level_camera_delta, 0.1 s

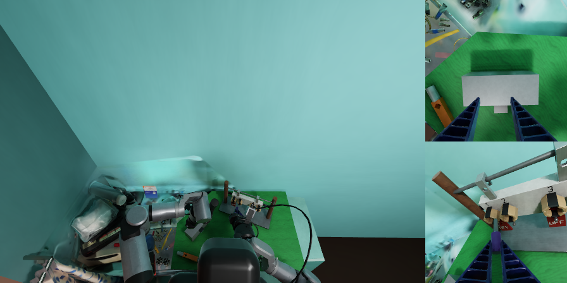R 113 1036 508, -6 42 91, 86 48 -16, 13. L -118 1084 466, -23 95 20, 64 0 77, 43. Camera 1267, -1 71 71, 100 2 0

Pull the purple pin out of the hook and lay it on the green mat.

R521520486497482498487 L500500500500500500499
